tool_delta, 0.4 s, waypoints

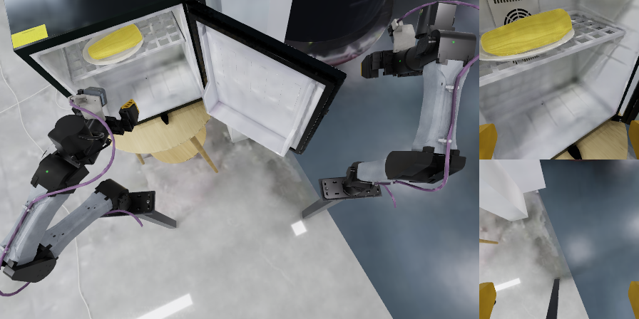R 405 659 502, -6 88 48, 100 1 10, 93. L -348 654 395, 14 23 96, 99 0 -15, 92. Camera 978, -1 95 33, 100 1 0

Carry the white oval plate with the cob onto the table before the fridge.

R500500500 L518497509498494523490
